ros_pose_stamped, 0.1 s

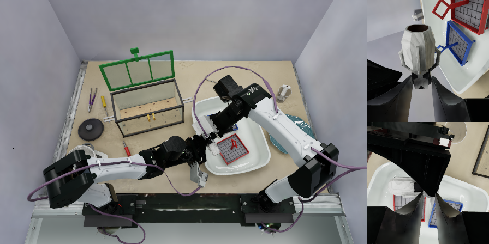R 206 -78 213, -19 57 -80, 85 50 15, 17. L 207 -67 173, 36 -87 -34, 0 37 -93, 28. Camera -150 22 976, 47 0 -88, -1 -100 0
right_pose: {position: {x: 0.2060, y: -0.0777, z: 0.2125}, orientation: {x: -0.449, y: -0.835, z: -0.216, w: 0.231}}
right_gripper: {position: 0.0175}
left_pose: {position: {x: 0.2071, y: -0.0669, z: 0.1734}, orientation: {x: -0.102, y: 0.813, z: -0.553, w: 0.151}}
left_gripper: {position: 0.0278}

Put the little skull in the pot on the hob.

right_pose: {position: {x: 0.2148, y: -0.0881, z: 0.2088}, orientation: {x: -0.462, y: -0.839, z: -0.205, w: 0.202}}
right_gripper: {position: 0.0176}
left_pose: {position: {x: 0.2071, y: -0.0669, z: 0.1735}, orientation: {x: -0.102, y: 0.813, z: -0.553, w: 0.151}}
left_gripper: {position: 0.0000}
